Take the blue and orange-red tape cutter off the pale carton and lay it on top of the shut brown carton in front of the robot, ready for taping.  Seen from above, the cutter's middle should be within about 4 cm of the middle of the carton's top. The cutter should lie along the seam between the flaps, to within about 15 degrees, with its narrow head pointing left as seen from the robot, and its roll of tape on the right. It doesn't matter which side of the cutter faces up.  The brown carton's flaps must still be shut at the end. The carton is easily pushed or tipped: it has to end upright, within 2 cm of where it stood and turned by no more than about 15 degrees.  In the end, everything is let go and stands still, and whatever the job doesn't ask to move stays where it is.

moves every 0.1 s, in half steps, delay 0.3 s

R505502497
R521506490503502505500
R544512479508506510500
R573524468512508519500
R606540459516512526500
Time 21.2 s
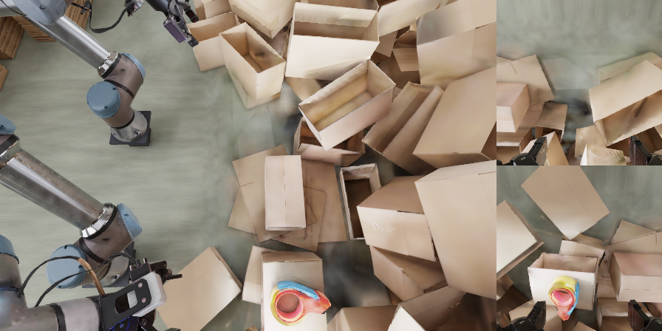C571 R466634221547588503495500600088 L462633392550587502495500600087

R638562454517516533500
R668590457518518537500
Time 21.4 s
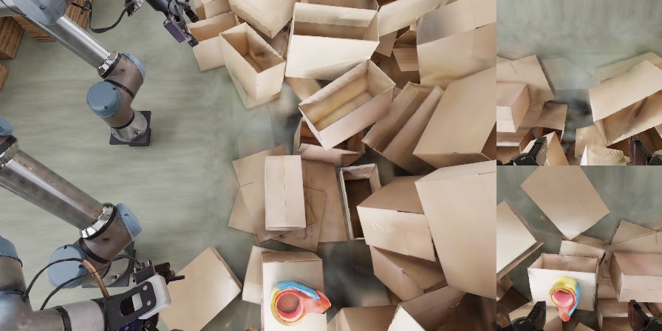C571 R469635220545589504497498600088 L462633392550587502495500600087

R691618465515520542500
R706648480512520544500
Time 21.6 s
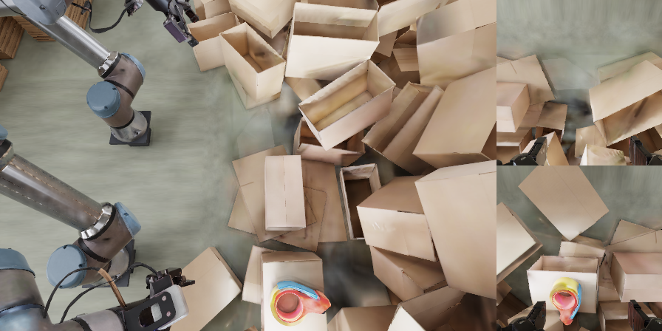C571 R474636218542591505499495600088 L462633392550587502495500600087

R660622490508516535500
R661642505506516534500
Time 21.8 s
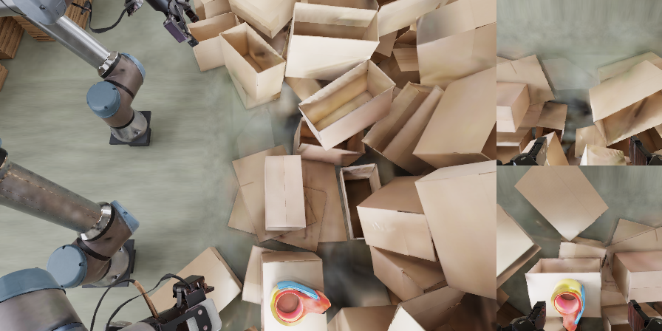C571 R486642214533594508504490599088 L462633392550587502495500600087

R656656518502516533500
R657672531500516535500
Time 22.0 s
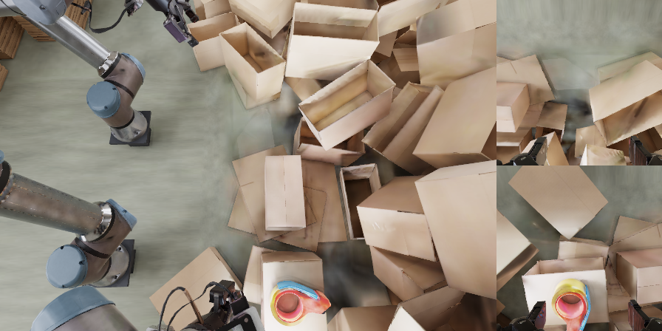C571 R495648213527596509508488599088 L462633392550587502495500600087

R647676539499514533500
R626660542496512528500
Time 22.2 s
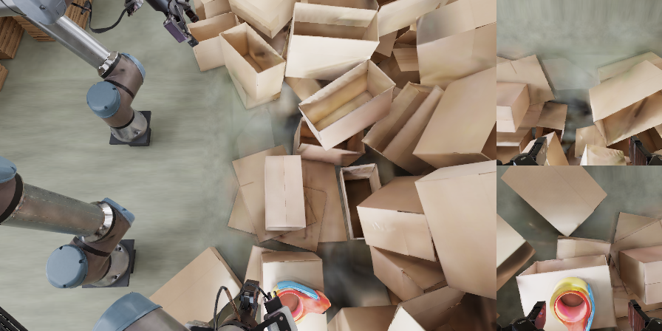C571 R505657213520598510512488598088 L462633392550587502495500600087

R594628536497508522500
R562586525497506514500
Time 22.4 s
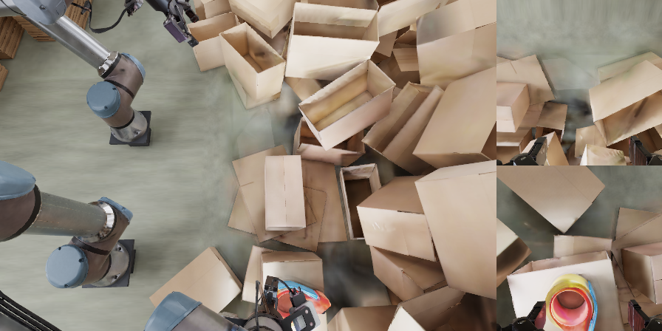C571 R514666215513599510516488598088 L462633392550587502495500600087

R536552515498504508500
R519528508
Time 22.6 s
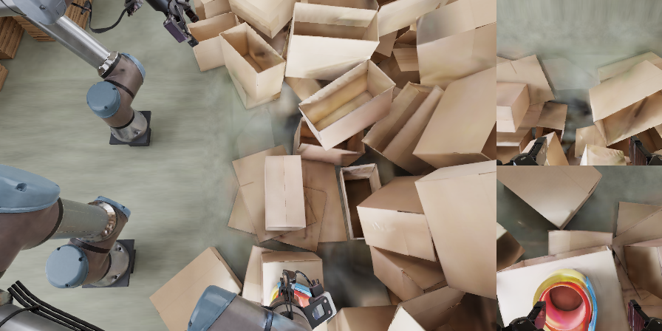C571 R522676217507599509520490598088 L462633392550587502495500600087

R509514504
R505506503
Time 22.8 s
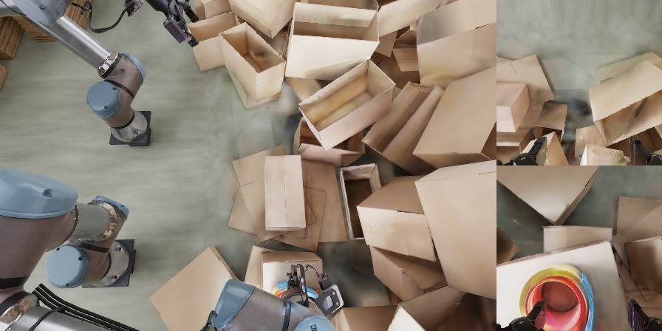C571 R527682219504600508521491597088 L462633392550587502495500600087

R504504501
hold
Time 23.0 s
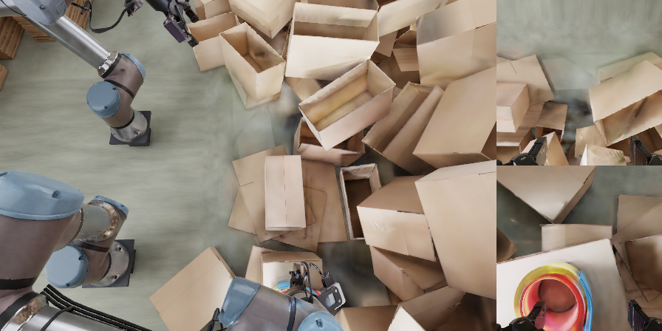C571 R528684219503600508522492597088 L462633392550587502495500600087

hold
hold
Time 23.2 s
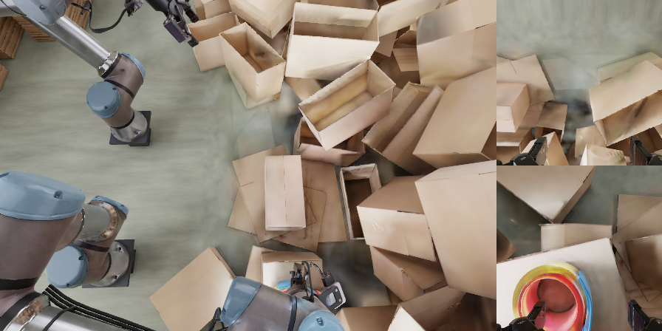C571 R528685219503600508522492597088 L462633392550587502495500600087

hold
R502510500500498500478
R504522499502498500478
R506534499502496500478
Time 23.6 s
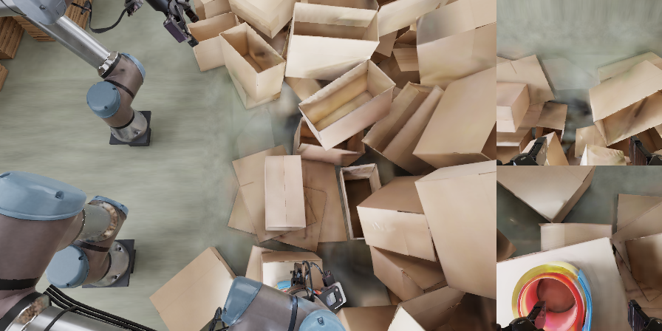C571 R528685220503600508522492597088 L462633392550587502495500600087

R506544499
R504536499502498499490
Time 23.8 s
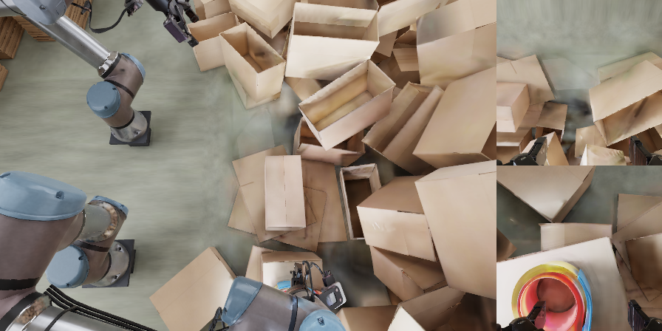C571 R529685219503600508522492597088 L462633392550587502495500600087

R502538499
R502540500
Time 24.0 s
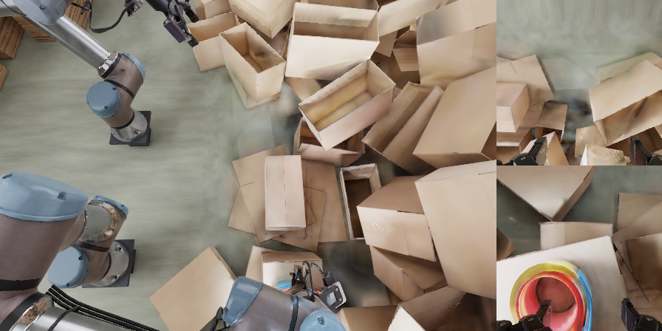C571 R529687219503600508521492597071 L462633392550587502495500600087

R500542500
R500542500500500500491
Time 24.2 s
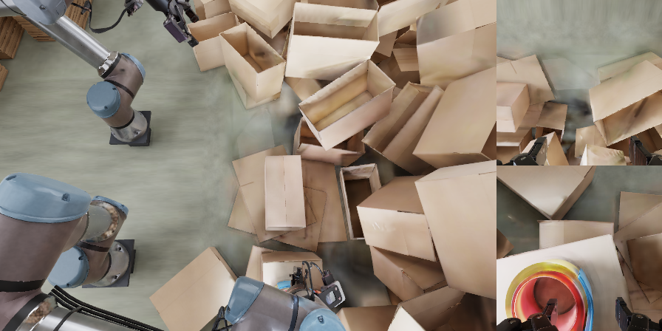C571 R529689220503600508521491597066 L462633392550587502495500600087

R498538500500500500491
R498528500500500500460
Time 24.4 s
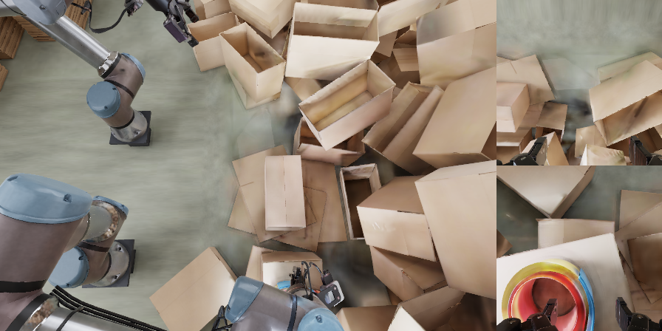C571 R530692220503600508521491597066 L462633392550587502495500600087

R498520500500500500460
R498514500500500502460
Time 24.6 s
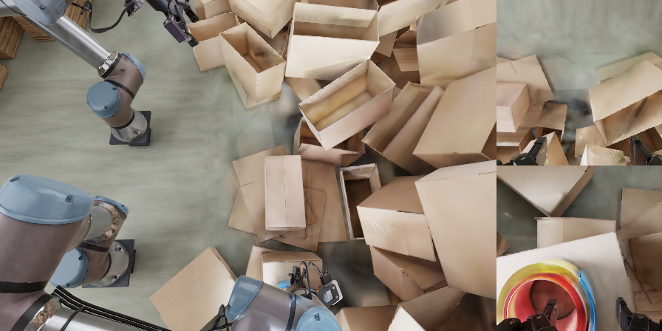C571 R530694220503600508521491597066 L462633392550587502495500600087

R498510500500500502460
R498506500500500502460
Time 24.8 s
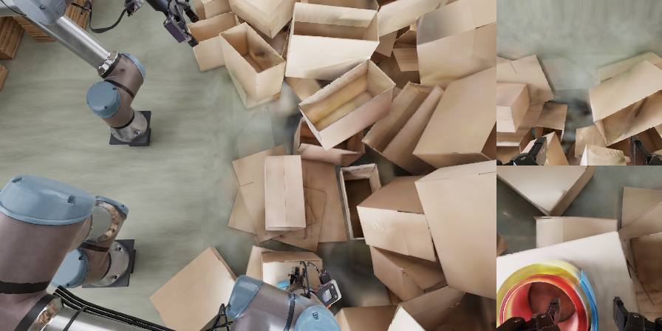C571 R530696220503600508521491597059 L462633392550587502495500600087

R498502500502500500471
R498492500502500500478
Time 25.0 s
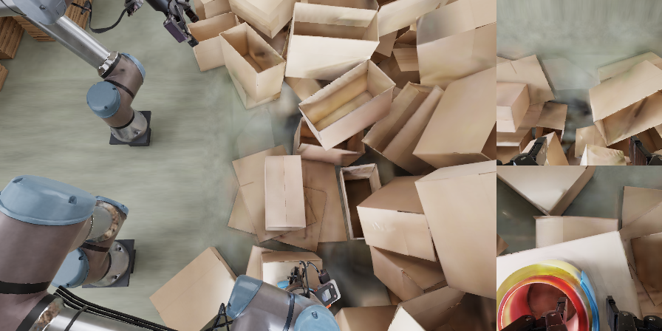C571 R530696219503600508521491597037 L462633392550587502495500600087

R498486500502500500478
R498474500500500500478
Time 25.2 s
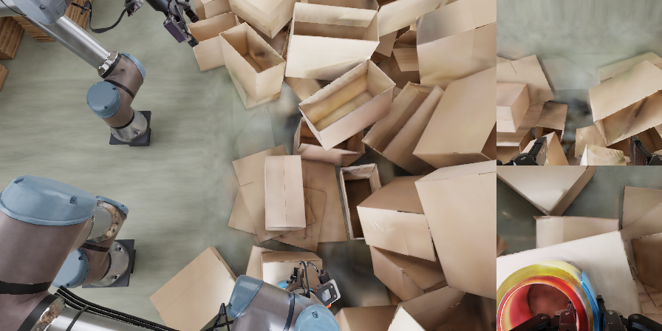C571 R530697219503600508521491597023 L462633392550587502495500600087

R500462498
R500454498
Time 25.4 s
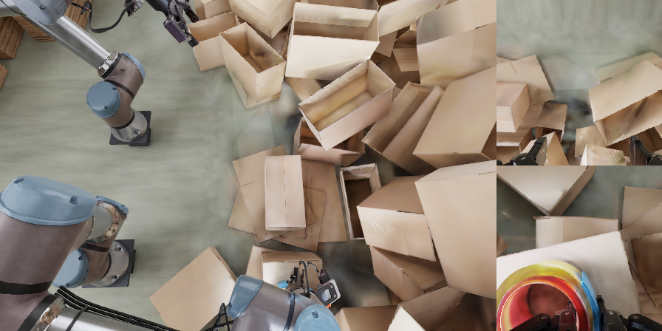C571 R530697220503600509521491597023 L462633392550587502495500600087

R500448500
R498446500
